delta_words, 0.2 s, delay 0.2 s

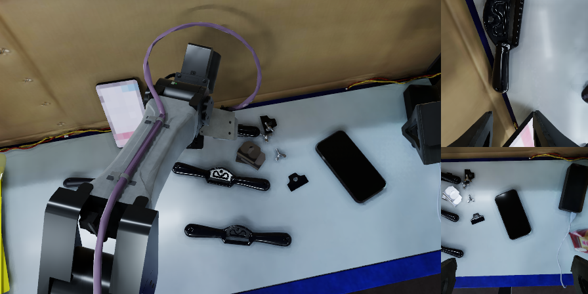R 288 421 224, -8 88 46, 98 -1 19, 90. L -73 657 350, -15 92 37, -5 37 -93, 31. Camera 739, 0 91 42, 100 0 0

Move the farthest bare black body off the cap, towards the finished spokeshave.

L right 12 down 16 away 15 tipnear 2 cw 8 tipleft 4 close 3
